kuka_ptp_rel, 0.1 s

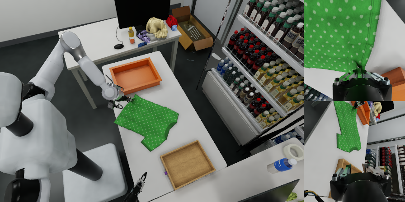R joints -112 24 75 121 -9 24 -36, 413 -265 220, 61 62 -50, 47 23 85, 33. L joints 132 40 -65 -115 20 35 48, 486 310 51, 51 25 -83, -68 71 -20, 11. Camera 403 -415 1131, 17 52 -84, 95 -32 0

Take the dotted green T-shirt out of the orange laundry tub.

R: GRIP(32.0)
L: PTP_REL {A1 1.00, A2 -0.60, A3 -1.10, A4 0.36, A5 0.61, A6 -0.70, A7 0.64}
L: GRIP(0.0)
